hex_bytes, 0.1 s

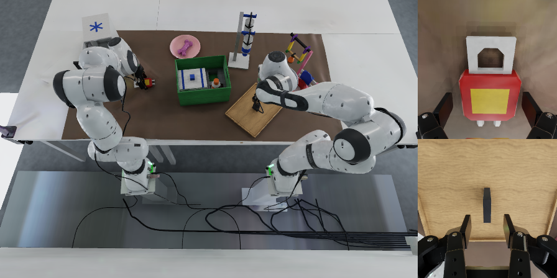R 283 1075 640, 0 100 0, 68 0 74, 44. L -375 1180 815, 20 98 0, -18 4 98, 86. Camera 1193, 1 93 36, 100 -1 0

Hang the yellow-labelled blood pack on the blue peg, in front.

8008008008008008007FB801805800800800800139
